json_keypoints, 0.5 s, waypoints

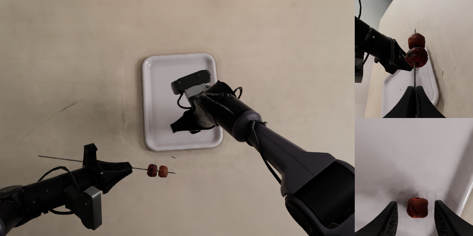R 347 -48 38, 13 6 -99, 39 -92 0, 37. L 210 119 134, 37 -84 -39, -64 8 -77, 2. Camera 92 8 883, 29 0 -96, 1 -100 0
{"right": {"points": [332.2, -55.0, 156.7, 336.4, -22.1, 37.9, 358.5, -74.1, 37.7]}, "left": {"points": [164.9, 219.4, 181.6, 202.7, 119.4, 126.0, 216.4, 117.7, 142.5]}}

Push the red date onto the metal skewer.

{"right": {"points": [332.9, -55.7, 138.9, 337.6, -24.4, 20.2, 358.2, -73.7, 20.0]}, "left": {"points": [164.8, 219.4, 181.5, 203.2, 119.3, 126.6, 215.9, 117.7, 142.0]}}
